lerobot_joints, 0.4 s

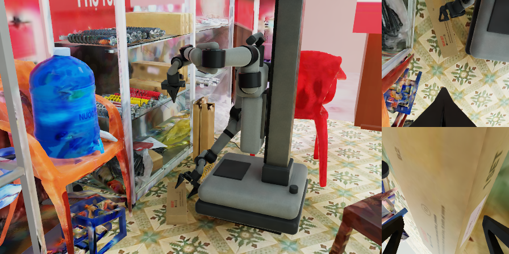R joints -1 9 -53 -54 113 0 1, 333 65 56, 46 54 -71, -68 -31 -67, 88. L joints -85 72 -66 -136 21 61 -72, 334 155 593, 0 -8 -100, -99 -13 1, 0. Camera -362 1679 1071, 35 -87 -34, -93 -37 0
{"right_j1.pos": -0.8, "right_j2.pos": 9.2, "right_j3.pos": -52.8, "right_j4.pos": -54.0, "right_j5.pos": 113.3, "right_j6.pos": 0.0, "right_j7.pos": 0.9, "right_grip.pos": 97, "left_j1.pos": -85.1, "left_j2.pos": 71.7, "left_j3.pos": -66.3, "left_j4.pos": -135.8, "left_j5.pos": 21.0, "left_j6.pos": 61.3, "left_j7.pos": -72.1, "left_grip.pos": 0}

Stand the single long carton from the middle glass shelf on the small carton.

{"right_j1.pos": -0.8, "right_j2.pos": 20.7, "right_j3.pos": -58.7, "right_j4.pos": -75.7, "right_j5.pos": 118.5, "right_j6.pos": -8.2, "right_j7.pos": 9.6, "right_grip.pos": 98, "left_j1.pos": -85.1, "left_j2.pos": 71.7, "left_j3.pos": -66.3, "left_j4.pos": -135.8, "left_j5.pos": 21.0, "left_j6.pos": 61.3, "left_j7.pos": -72.1, "left_grip.pos": 0}
